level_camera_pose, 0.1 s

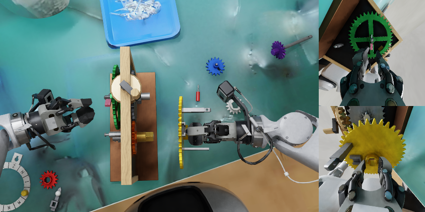R 76 822 81, -99 10 0, 10 99 -3, 36. L -175 796 143, 91 22 34, -9 -72 69, 17. Camera 946, 0 98 18, 100 0 0
R519705270401510500510599497036 L456699286591522534491428569017

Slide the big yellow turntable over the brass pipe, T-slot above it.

R512705269400503498503600500000 L456699286591522534491429569017
